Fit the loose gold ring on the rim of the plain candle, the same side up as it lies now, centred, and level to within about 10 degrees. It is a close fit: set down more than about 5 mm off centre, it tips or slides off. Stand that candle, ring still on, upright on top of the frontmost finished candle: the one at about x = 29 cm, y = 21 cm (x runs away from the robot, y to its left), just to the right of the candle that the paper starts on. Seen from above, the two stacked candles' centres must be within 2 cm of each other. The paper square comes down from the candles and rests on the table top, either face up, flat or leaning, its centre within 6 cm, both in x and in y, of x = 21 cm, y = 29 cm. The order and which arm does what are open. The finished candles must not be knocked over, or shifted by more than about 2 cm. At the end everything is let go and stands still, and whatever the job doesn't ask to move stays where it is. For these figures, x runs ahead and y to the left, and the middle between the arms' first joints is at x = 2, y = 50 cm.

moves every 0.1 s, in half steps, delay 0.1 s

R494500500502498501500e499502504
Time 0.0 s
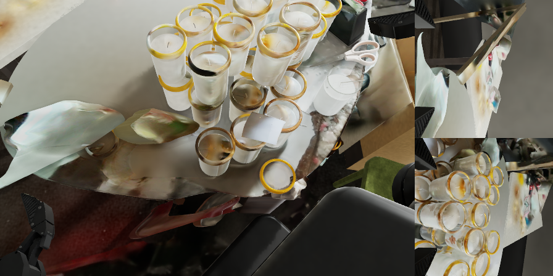C567 R567595355427559533540500591108e652592275 L408629276444527579582501558108e488658176

R475496499503490503500e498506516
R446494497506478506500e495510532
R419490490510466508500e491516550
R396490477514456507500e486518563
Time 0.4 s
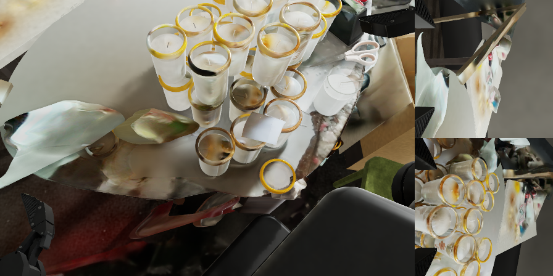C567 R560594355422556527531497595108e651593279 L408629276444527579582501558108e488658176

R380488461518446509500e480518574
R372492441521438506500e475516582
R372496418525430502500e467512590
R379506395529424498500e460504594
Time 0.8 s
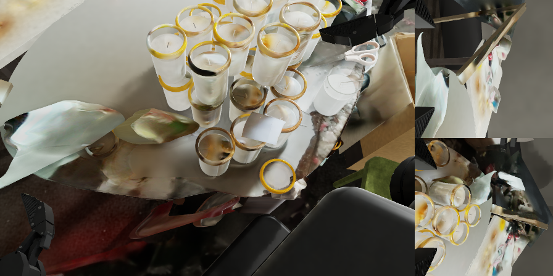C567 R537592346414550501492484598108e647596294 L408629276444527579582501558108e488658176

R397520378532420493500e456496593
R421536365536414488500e451486589
R450554363540414483500e449478584
R480572372542416477500e447470577
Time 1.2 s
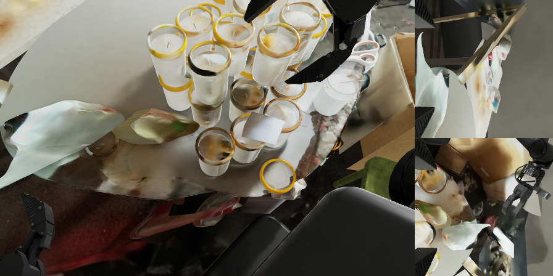C567 R518597322427560467439464571108e638595312 L408629276444527579582501558108e488658176

R510582389544416471500e448462568
R534588417545422469500e451454559
R552588444545428469500e458452546
R567584469544434467500e461452537
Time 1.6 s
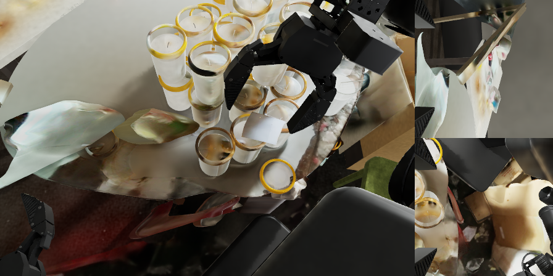C567 R522614302465584459406467512108e628587325 L408629276444527579582501558108e488658176

R569572491539444467500e466454530
R566558507536452471500e473460522
R558546515528462476500e477468515
R543530516519472481500e486478510
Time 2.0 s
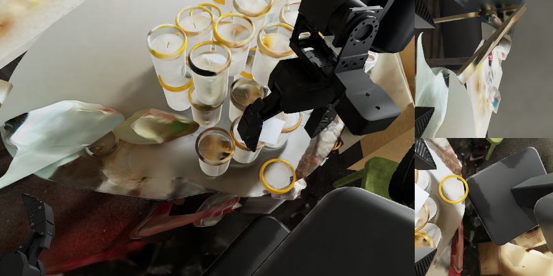C567 R535628301498598478405491469108e622578331 L408629276444527579582501558108e488658176

R526516509512484490500e492482505
R509506503506494496500e497490501
hold
hold
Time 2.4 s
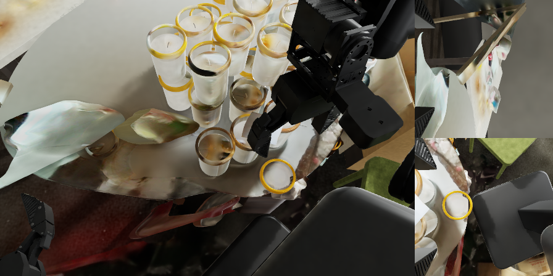C567 R540631303506599486409500459108e621576332 L408629276444527579582501558108e488658176

hold
hold
R503510497
R508520495498500499500
R512526490494500498500
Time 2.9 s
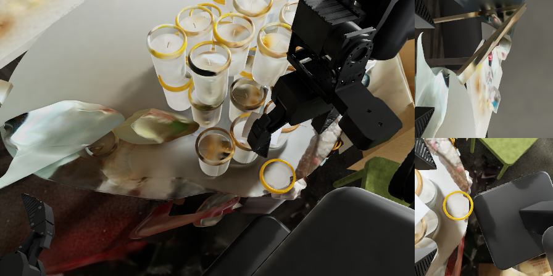C567 R540632303506599486409500459108e621577331 L408629276444527579582501558108e488658176

R513528488
R513528488496500499500
R513528488494500498500
R512528490
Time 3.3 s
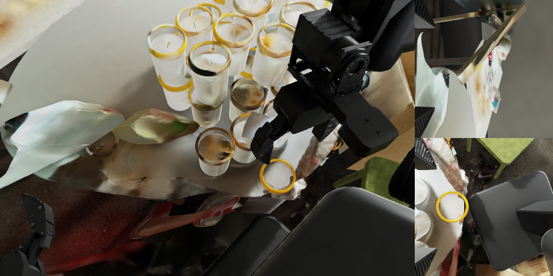C567 R542637301507598484409500459108e623581330 L408629276444527579582501558108e488658176

R509520493
R505520493
R503526497
R504530495
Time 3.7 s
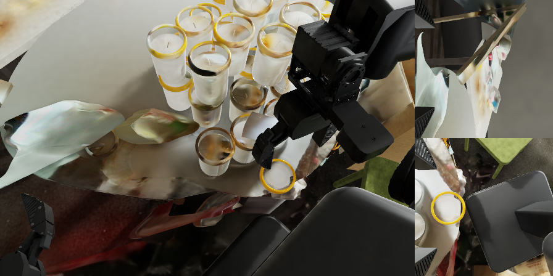C567 R543642300507598483409500459108e624584329 L408629276444527579582501558108e488658176

R504530495500500500500
R504530495
R505530493
R504528495500500500500
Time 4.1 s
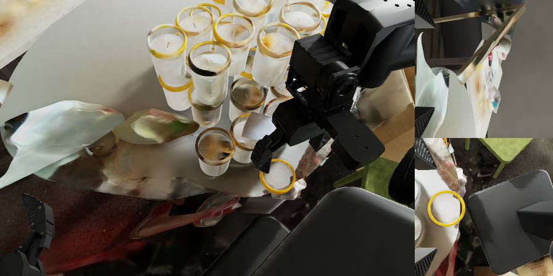C567 R543648300507598484409500459108e624586329 L408629276444527579582501558108e488658176

R503528497506500502500
R503528497509500503500
R502530494511500504500
R502528494511500504500
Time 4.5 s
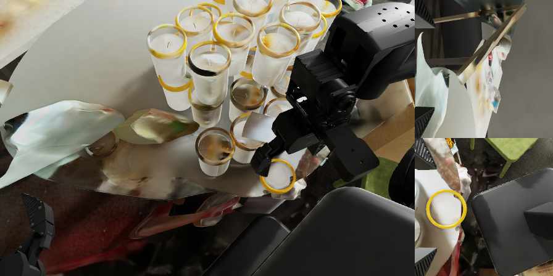C567 R544653301505599490409500459108e626588327 L408629276444527579582501558108e488658176

R503526492509500505500
R502520494
R502518494504500501500e503492497
R503520499506500502500e502488501
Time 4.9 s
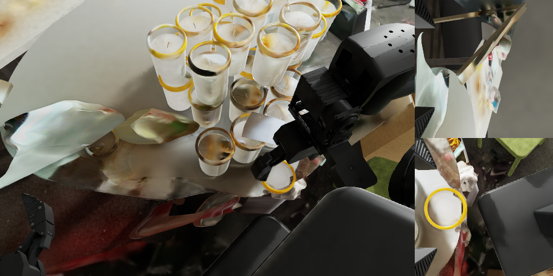C567 R543658300501600496409499459108e627591325 L408629276444527579582501558108e488658176

R506520496
R504518495502500501500
R503516499504500501500
R503514497504500501500
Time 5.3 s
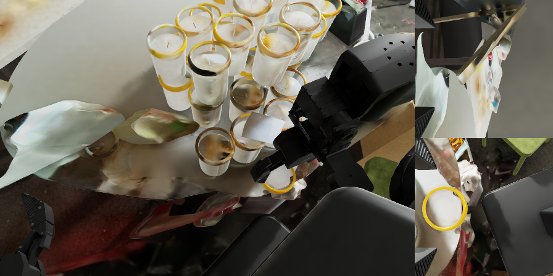C567 R544662301500600499409500459108e628590325 L408629276444527579582501558108e488658176

R501512496
R502512494502500501500
R503512499
R503510497502500501500
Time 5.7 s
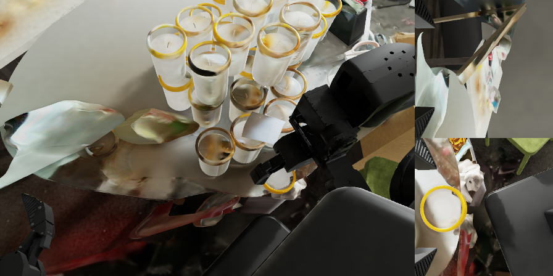C567 R544664300499600502409500459108e628590325 L408629276444527579582501558108e488658176

R501510498
R501510496502502501500
R503512499
R501512496502500501500
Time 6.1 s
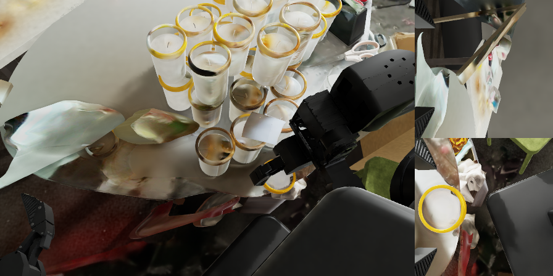C567 R543666301498600504409500459108e628590325 L408629276444527579582501558108e488658176

R501510496504500501500
R504510495
R504510495502500501500
R503508499
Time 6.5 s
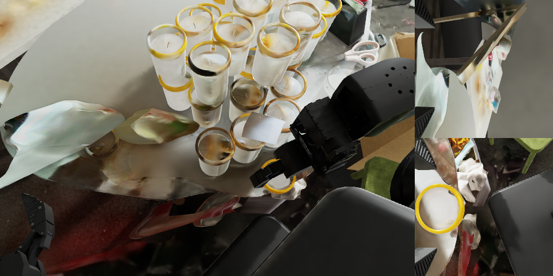C567 R544668301497600507409500459108e628590325 L408629276444527579582501558108e488658176

R501504496
hold
hold
hold
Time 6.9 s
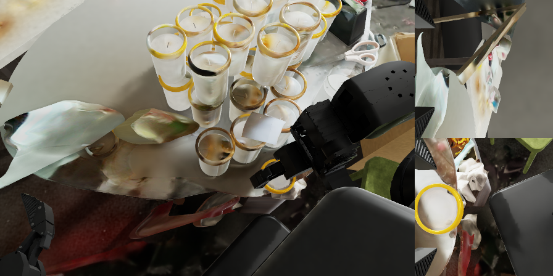C567 R544668300497600507409500459108e628590325 L408629276444527579582501558108e488658176

R501512498
R501522496
R503526497499500497492
R503524499499500497492
R504516501501500498493
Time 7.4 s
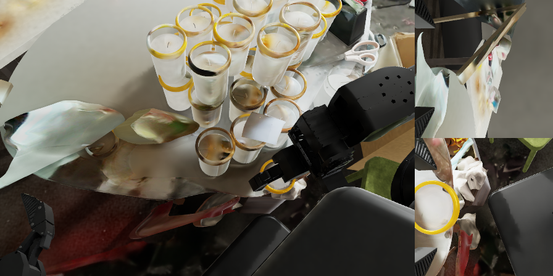C567 R543672300496600506409499459106e627589326 L408629276444527579582501558108e488658176

R504510501
R502506501500500500474
R501504503500500500475
R502502501498500499479
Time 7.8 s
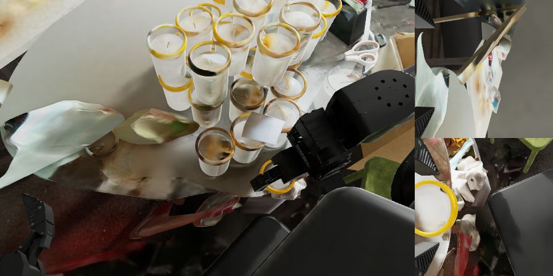C567 R544674300497600507409500459091e626589327 L408629276444527579582501558108e488658176

R500502500498502499490
R500502500500502500490
R502502501500500500490
R502498501
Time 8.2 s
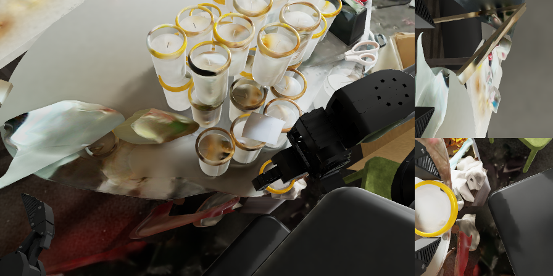C567 R544674300497600507409500459086e626589327 L408629276444527579582501558108e488658176

R502494501
R499464496497502497490
R497434490493500495490
R490420488484500496490
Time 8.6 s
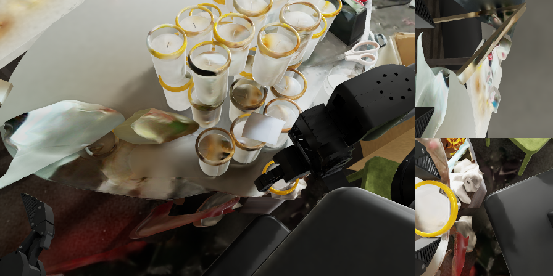C567 R545669298500600503409501459086e626589327 L408629276444527579582501558108e488658176

R490420486477500494490
R489430496476502491490
R491438501476500489490
R492436504480500491490
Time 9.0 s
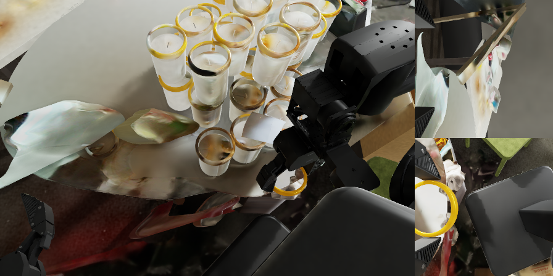C567 R544655293507599484409500459086e624585329 L408629276444527579582501558108e488658176

R494432504484500492490
R494424506492500497490
R495420509
R493450508
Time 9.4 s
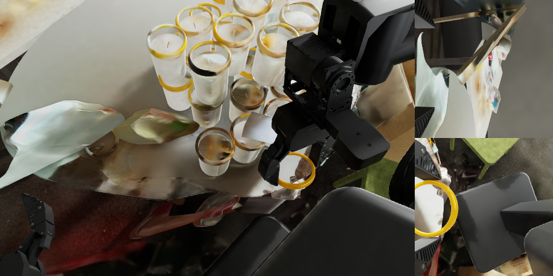C567 R544640293512596474409500459086e621580331 L408629276444527579582501558108e488658176

R494484506
hold
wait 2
R506498513502502501490
R512498521504502501490
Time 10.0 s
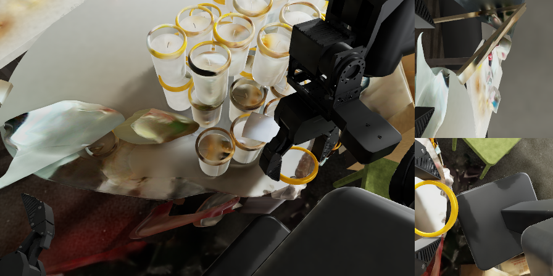C567 R544636294512596475409500459086e622580331 L408629276444527579582501558108e488658176

R512500526
R514500526503500503490
R515500524
R515500524503502503490
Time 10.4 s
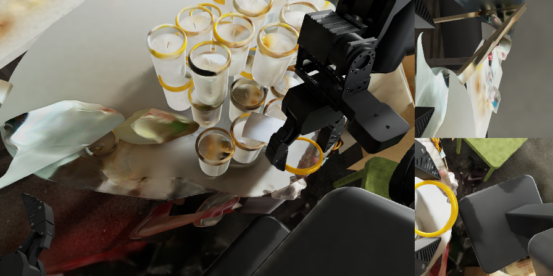C567 R547636299511597478409500459086e625584328 L408629276444527579582501558108e488658176

R514500526
R516502521503500499490
R517504519503500499490
R518502521504502501490
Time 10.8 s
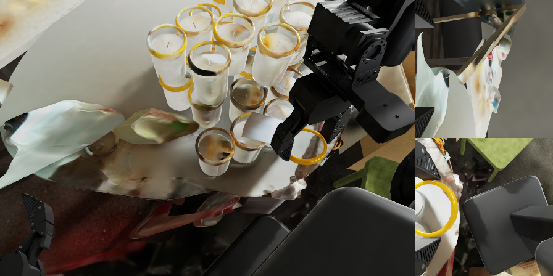C567 R549636304509598480409500459086e629585325 L408629276444527579582501558108e488658176

R518502526
R518502526504502501490
R518502526
R516500525504500501490
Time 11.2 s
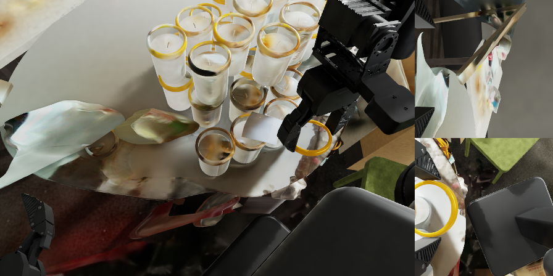C567 R553636309507598482408499460086e632583321 L408629276444527579582501558108e488658176

R518502528
R515502523503502499490
R515502523504502499490
R515502523506500502490
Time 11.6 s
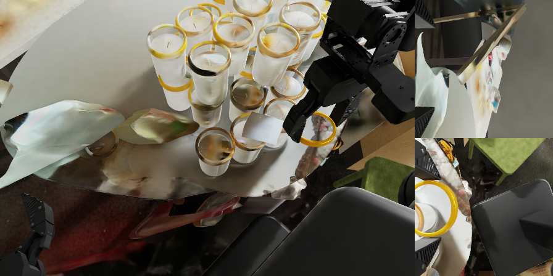C567 R555636313506599485408500460086e635582319 L408629276444527579582501558108e488658176

R516502527506502502490
R516500527506502502490
R518500528
R518502528506502502490
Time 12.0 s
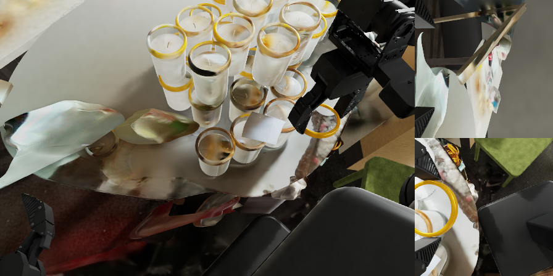C567 R558636318505599488408500460086e637581316 L408629276444527579582501558108e488658176

R518502528506502502490
R514500520e509480488
R513500524504500501490e509474488
R516502525506500500490
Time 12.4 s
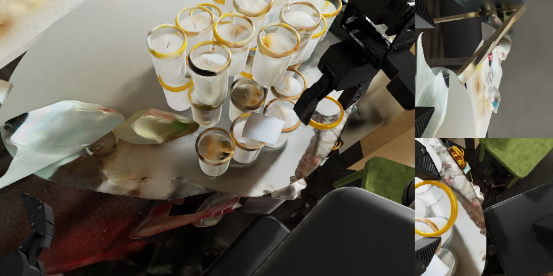C567 R561636323503600492408499461086e639580314 L408629276444527579582501558108e488658176

R518502526506502502490
R516502527506502502490
R516502527506502502490
R514502526506500502490e507474488
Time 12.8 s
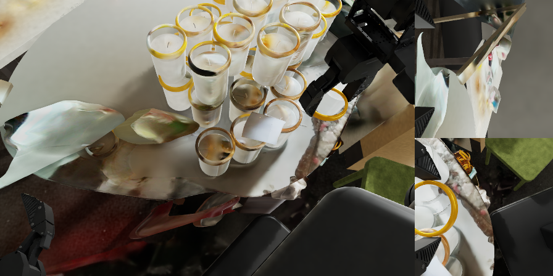C567 R564637329502600496408500461086e640577311 L408629276444527579582501558108e488658176

R516502527506502502490e507468488
R518502521
R518502521504500501490
R517504523506500502490
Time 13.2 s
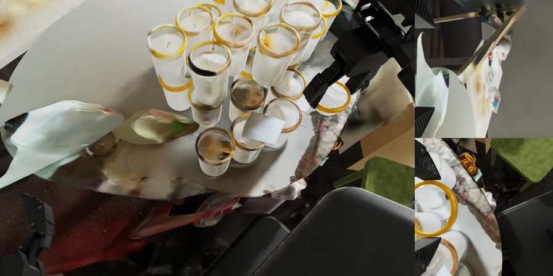C567 R566637333500600499408500461086e641574309 L408629276444527579582501558108e488658176

R518504526506502502490e505480487
R516502525506502502490e504474489
R523504525
R521504525504500499490
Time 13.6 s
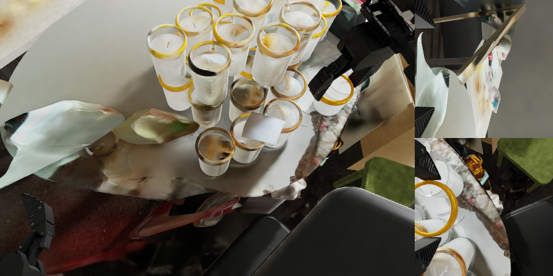C567 R569637338498600503408500462086e642571307 L408629276444527579582501558108e488658176

R519504524506500502490
R514502520
R515504516e500484494
R516506514e499482496
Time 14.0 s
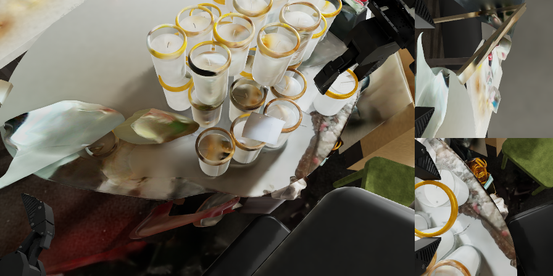C567 R572638343497600506408499462086e643571306 L408629276444527579582501558108e488658176

R521506514
R517506512
R513506511
R512506509
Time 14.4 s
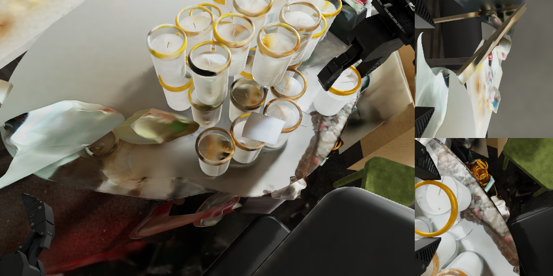C567 R575639345497600506408500462086e643569306 L408629276444527579582501558108e488658176

R510506508
R510504508
R508504507
R508504507
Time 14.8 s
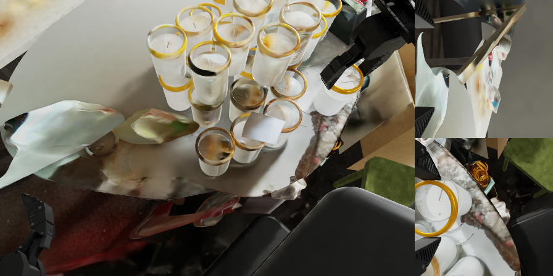C567 R577640347497600506407500462086e643569306 L408629276444527579582501558108e488658176

R509504505
R509504505
R506504506
R508502507
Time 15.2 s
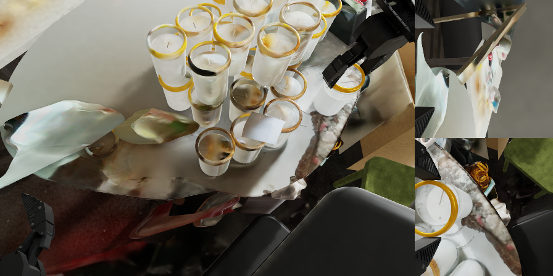C567 R579641348497600506407500462086e643569306 L408629276444527579582501558108e488658176

R508502507
R508504507
R507504505
R507504505
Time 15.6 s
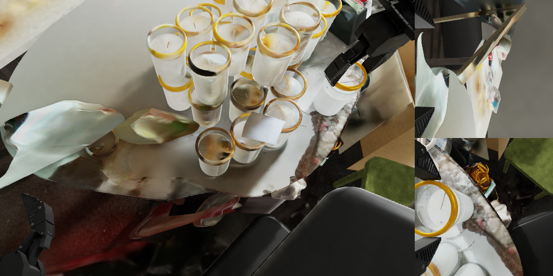C567 R580641350497600506407500462086e643570306 L408629276444527579582501558108e488658176

R503502503
hold
hold
hold
